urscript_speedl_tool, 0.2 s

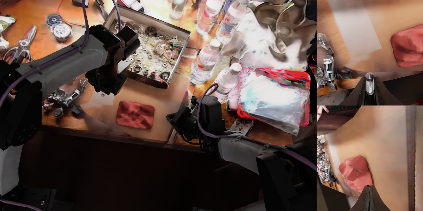R 134 801 288, -55 69 47, 59 72 -36, 0. L -74 748 353, -8 100 0, 87 7 -48, 9. Camera 850, 11 92 38, 99 -12 0

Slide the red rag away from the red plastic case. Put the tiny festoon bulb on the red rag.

speedl(in_tool([0.000, 0.000, 0.000, 0.00, 0.00, 0.00]), a=5) # right
rq_move(255) # right
speedl(in_tool([0.002, 0.138, 0.017, -0.06, 0.00, -0.37]), a=5) # left
rq_move(244) # left
